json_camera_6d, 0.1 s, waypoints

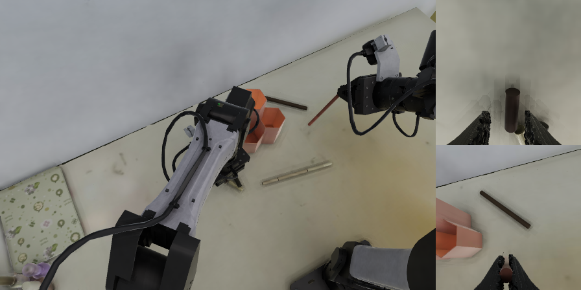R 260 -109 634, -45 -18 88, 89 -20 41, 6. L 9 70 712, -1 45 89, 81 -52 27, 28. Camera 700, 0 -41 -91
{"right": {"position": [0.260, -0.109, 0.634], "rotation": [-0.103, -0.962, -0.253, 0.889, -0.203, 0.411], "gripper": 0.006}, "left": {"position": [0.009, 0.070, 0.712], "rotation": [-0.586, -0.726, 0.360, 0.810, -0.521, 0.269], "gripper": 0.028}}

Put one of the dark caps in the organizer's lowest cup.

{"right": {"position": [0.261, -0.111, 0.634], "rotation": [-0.101, -0.962, -0.253, 0.890, -0.201, 0.409], "gripper": 0.000}, "left": {"position": [0.008, 0.072, 0.719], "rotation": [-0.587, -0.730, 0.351, 0.810, -0.527, 0.258], "gripper": 0.028}}
